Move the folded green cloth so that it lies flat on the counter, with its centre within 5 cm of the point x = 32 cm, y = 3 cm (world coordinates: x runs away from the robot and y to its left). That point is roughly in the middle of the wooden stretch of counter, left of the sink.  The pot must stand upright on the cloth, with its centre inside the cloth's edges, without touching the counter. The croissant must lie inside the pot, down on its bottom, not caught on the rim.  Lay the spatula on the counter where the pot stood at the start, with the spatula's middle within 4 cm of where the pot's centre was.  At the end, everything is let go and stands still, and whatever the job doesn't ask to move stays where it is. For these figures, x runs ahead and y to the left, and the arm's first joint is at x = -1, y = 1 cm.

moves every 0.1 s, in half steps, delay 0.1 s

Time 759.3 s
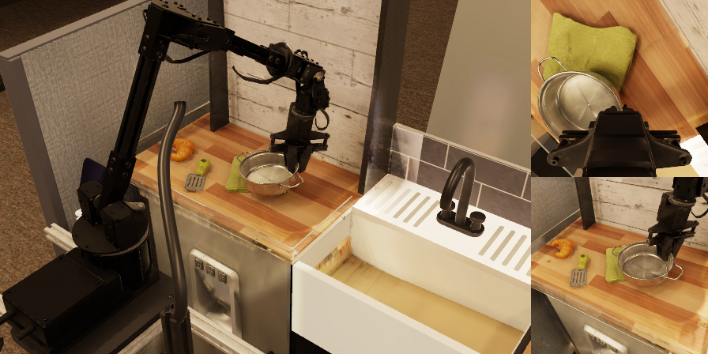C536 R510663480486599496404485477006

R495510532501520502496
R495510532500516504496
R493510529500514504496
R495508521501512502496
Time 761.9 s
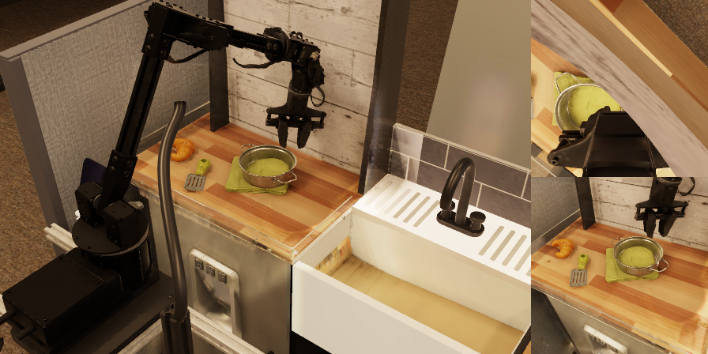C536 R506658493487599503401487492022

R425498518496490497510
R428498518497490495508
R431500519500488491512
R433502518500488491509
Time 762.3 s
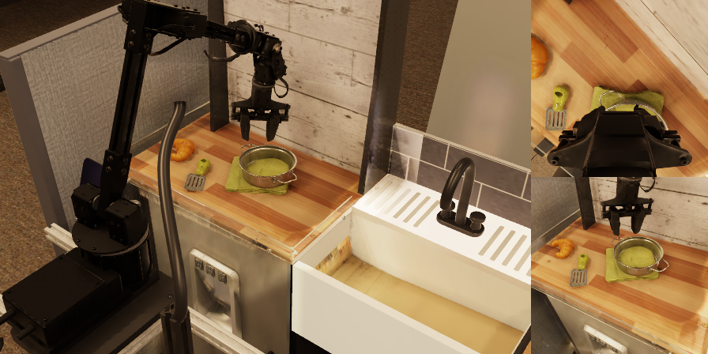C536 R491659498490599501401490487035

R432504521501488493512
R432504521501488493508
R434506520500488491506
R437506518500488491500
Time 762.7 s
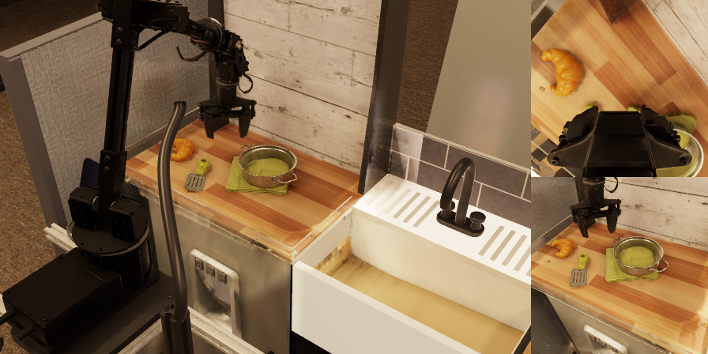C536 R478660503494600501402495482048

R460502510500490496500
R468502508500492496500
R466504509499494494500
R468506508500494496500
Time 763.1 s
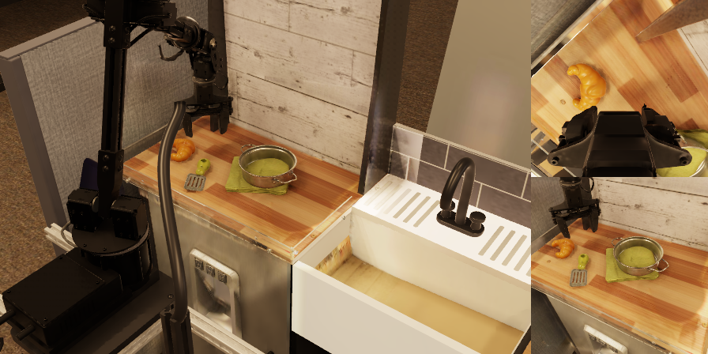C536 R470661506497600502402498478049

R470506507500494496500
R481508503
R487510500498496496500
R488512499
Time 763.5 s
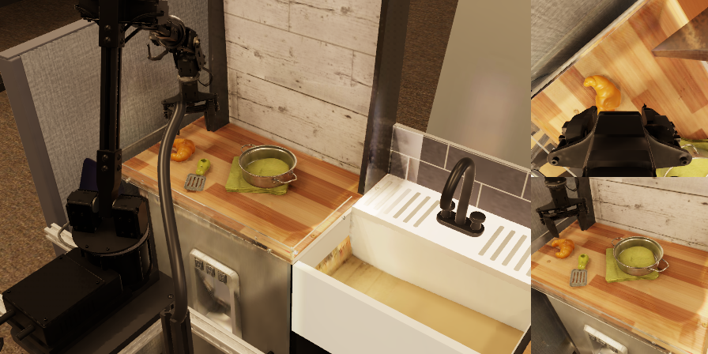C536 R465661508499600503403500476049

R490512499
R490510499497496499500
R491512500
R491510500498496496500
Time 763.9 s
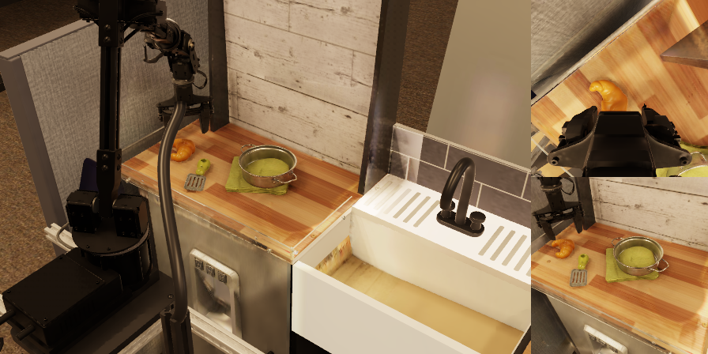C536 R463663509499600502403499475049

R495506498
hold
hold
R504500498
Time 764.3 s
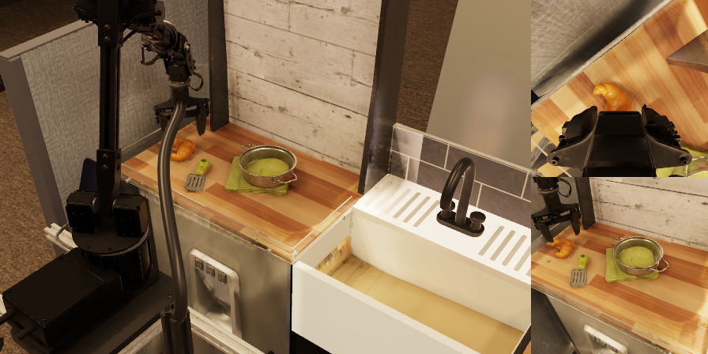C536 R462664509500600502404500474049

hold
hold
R503514496
R503528494
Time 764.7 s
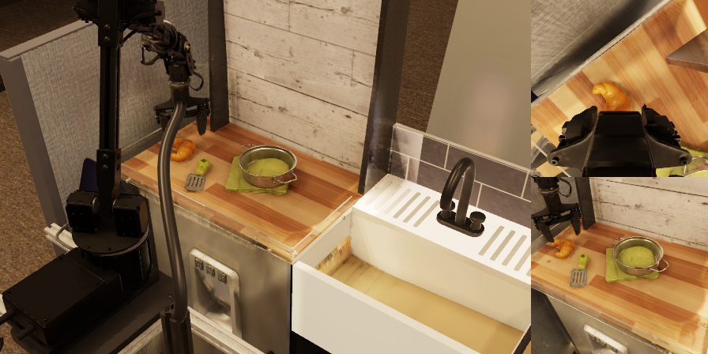C536 R462664509500600503404501473049

R502534492
R501534493
R503526496
R503520496
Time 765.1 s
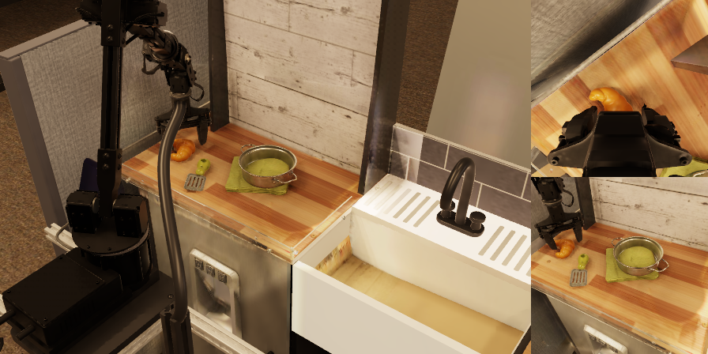C536 R462670509501600502404501473049

R500510496498500501460
R500504496498500501460
R501502497500500500466
R501502497500500500468
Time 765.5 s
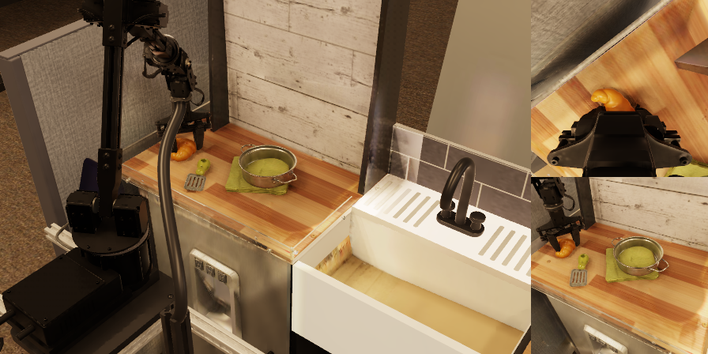C536 R462671509501600502404501473033

R501502497500500500468
R501502497500500500468
R501488497
R501476497
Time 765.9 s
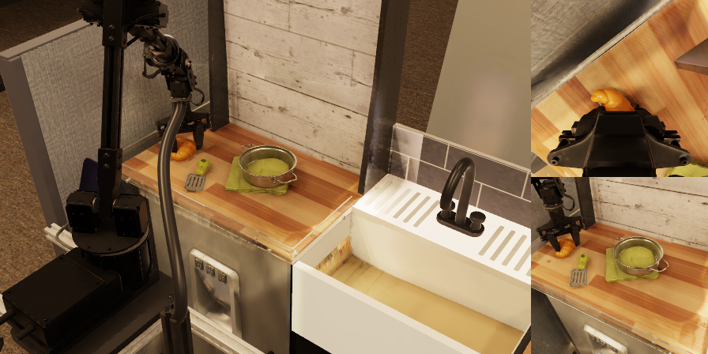C536 R462671509501600502404501473033

R500468500
R500462500
R501472502
R502484504
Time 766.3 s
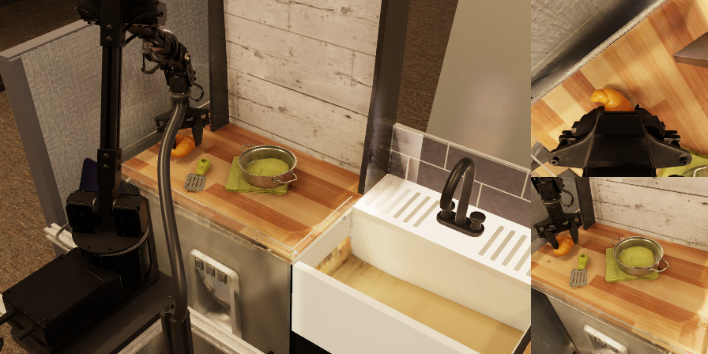C536 R462668508500600501404501473033

R502490504
R501492502
R501494502
R501496502
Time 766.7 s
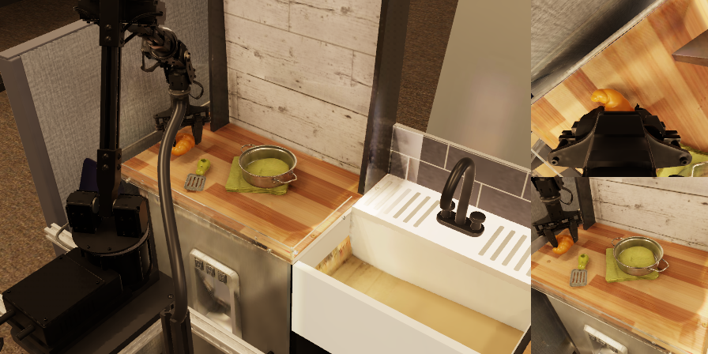C536 R462667507500600501404500473033

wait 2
R514490492500504500490
R528482485500508500490
R547478477500514500490
R561478469500520500490
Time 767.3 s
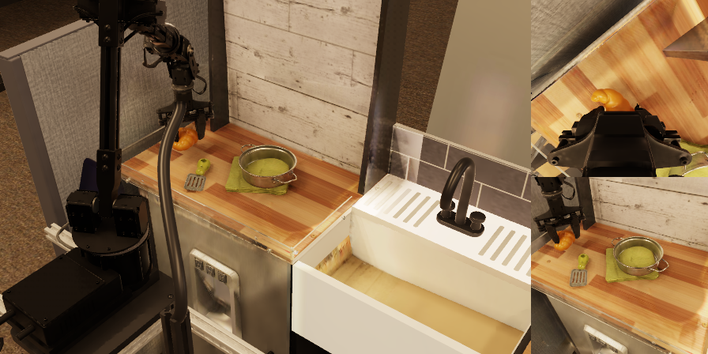C536 R466663506501600502402501478033

R564482463500522500490
R564482463500522500490
R563482461498522501490
R564482463500522500490
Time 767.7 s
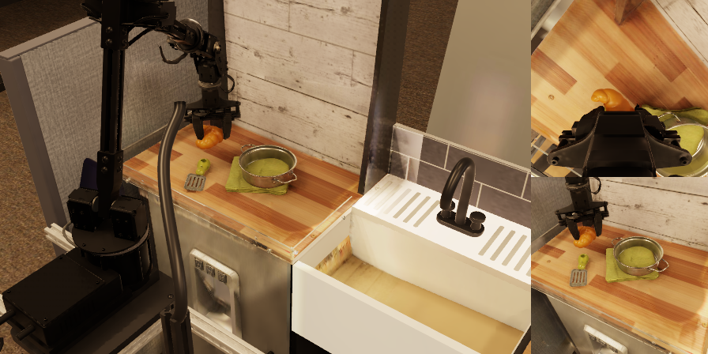C536 R479659499501600502400501494033

R566484462500524500490
R565486460500524500490
R565496460500522500490
R564506463500522500490
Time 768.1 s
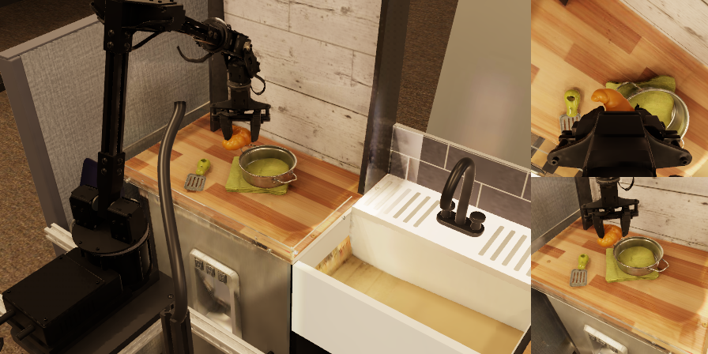C536 R492657492501600502401501511033

R540506476498514501490
R525524484498510501490
R522536486500510500490
R519540490498510501490
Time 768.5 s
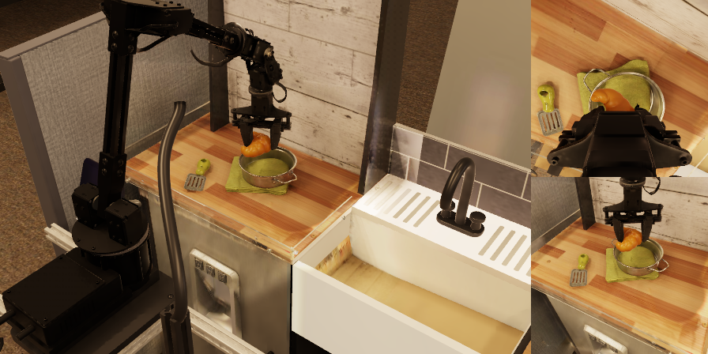C536 R498658488502600503402501519033

R515530490498508501490
R508528493
R504528498
R500530496498504501490
